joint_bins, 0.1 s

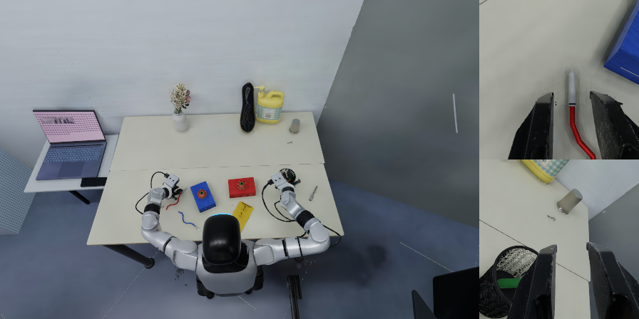R joints -39 -103 43 -28 70 18 -30, 355 -273 219, 95 -12 -27, 9 -75 65, 18. L joints -62 65 -67 40 -59 16 -42, 383 246 47, 51 -42 -75, -63 -78 0, 25. Camera -195 -49 1213, 54 -1 -84, -5 -100 -1

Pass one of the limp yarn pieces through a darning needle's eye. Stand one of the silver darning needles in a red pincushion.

129 128 129 133 141 125 127 73 128 128 128 128 128 128 128 75
